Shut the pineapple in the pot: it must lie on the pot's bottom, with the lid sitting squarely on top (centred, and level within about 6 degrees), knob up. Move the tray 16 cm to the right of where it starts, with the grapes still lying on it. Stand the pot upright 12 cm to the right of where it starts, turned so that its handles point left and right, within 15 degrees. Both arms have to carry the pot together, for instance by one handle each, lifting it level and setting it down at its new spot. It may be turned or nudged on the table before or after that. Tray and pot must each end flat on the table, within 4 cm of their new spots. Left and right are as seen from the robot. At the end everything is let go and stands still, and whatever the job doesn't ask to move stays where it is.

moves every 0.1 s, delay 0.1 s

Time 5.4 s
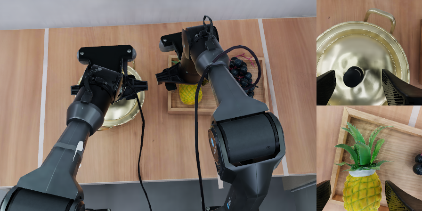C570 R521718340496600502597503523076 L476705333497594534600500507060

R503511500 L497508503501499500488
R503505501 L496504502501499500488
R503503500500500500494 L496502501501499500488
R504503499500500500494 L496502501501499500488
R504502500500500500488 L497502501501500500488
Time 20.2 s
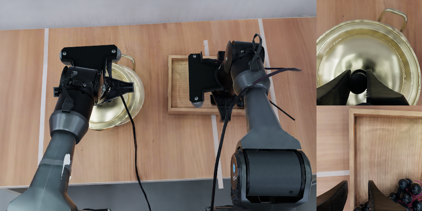C570 R537711329494600502501498600029 L470698330497594533600500507023

R502528491496501489500 L511522511
R501528495498501493500 L505525507
R502526498499500496500 L502525503
R501517501501500498472 L500516502
R500509502501499499472 L500508501
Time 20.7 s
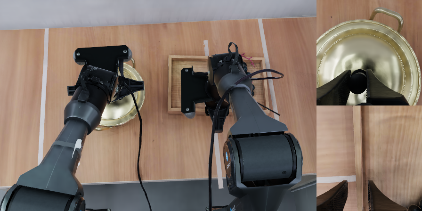C570 R538722325504600496503504600022 L474706333497594534600500508023

R501504501501499499487 L500503501501500500518
R501503500500499498494 L500503500500500500518
R501502501501499498494 L500503500500500500511
R500502500501499499494 L500502499
R500503500 L500502499
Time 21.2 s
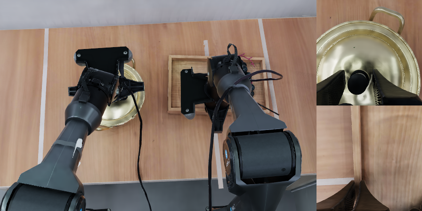C570 R538723326504600497502503600008 L474707334497593536600500508039

R501503500 L500502499
R501502500 L500495499
L500488499
R504494501 L499480497499497499500
R507486501 L498474494499495499500
R520485501 L497480490499491498500
R534485504 L497488486499487496500
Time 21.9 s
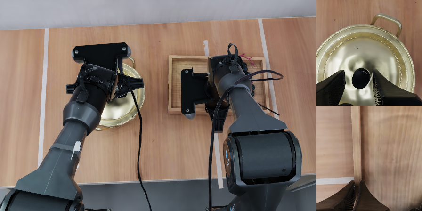C570 R539722325504600496502504600008 L474702333496593535599500511039

R535487506 L497494487499488496500
R537488509503499499494 L497497487498488497496
R540490509503498498494 L496499485498488498500
R541491509503498498494 L496500484498488498500
R543493508503498498494 L495499484498488498500
